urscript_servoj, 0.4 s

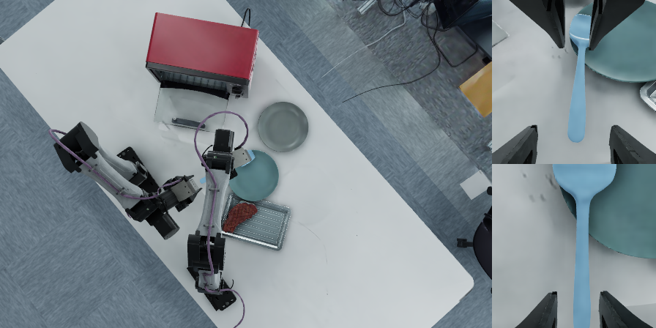R joints 48 119 98 -69 -4 55, 256 72 94, -5 3 -100, -12 -99 -3, 25. L joints -84 63 29 -46 -53 -76, 152 78 115, 81 -2 -59, -4 -100 -3, 44. Camera 286 -36 1358, 3 6 -100, 81 -58 0
servoj([0.8427, 2.0730, 1.7026, -1.2094, -0.0617, 0.9559]) # right
rq_move(183) # right
servoj([-1.4643, 1.1007, 0.5097, -0.8069, -0.9317, -1.3258]) # left
rq_move(129) # left

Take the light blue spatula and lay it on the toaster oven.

servoj([0.8494, 2.0961, 1.6909, -1.2253, -0.0723, 0.9631]) # right
rq_move(180) # right
servoj([-1.4759, 1.1072, 0.5058, -0.7949, -0.9600, -1.3362]) # left
